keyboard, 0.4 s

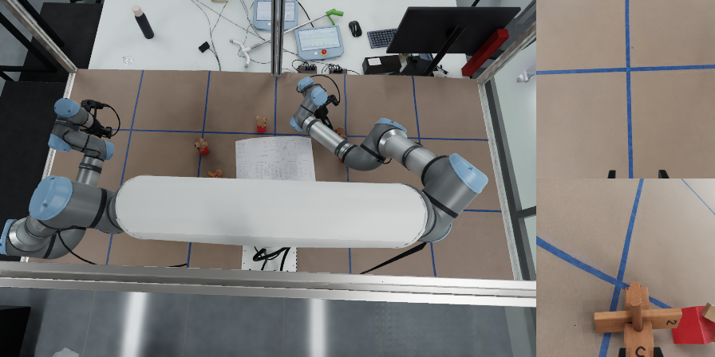R 328 1574 768, 50 71 -49, 14 -63 -76, 27. L -773 1369 651, -3 99 10, 100 4 -8, 41. Camera 1635, -1 95 30, 100 1 0

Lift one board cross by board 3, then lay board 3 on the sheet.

R> a7 f3 s7 i2 q5 l7 x27
